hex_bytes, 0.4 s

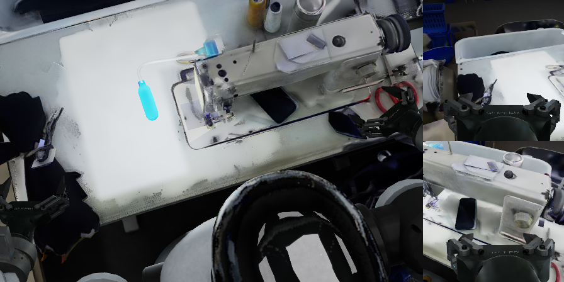R 330 1192 375, -43 71 56, 78 -3 63, 94. L -343 1127 200, 0 60 80, 100 -1 1, 102. Camera 1359, 0 97 23, 100 0 0

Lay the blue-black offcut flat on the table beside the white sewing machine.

5527FE9318B366A74A245800800800800800800000
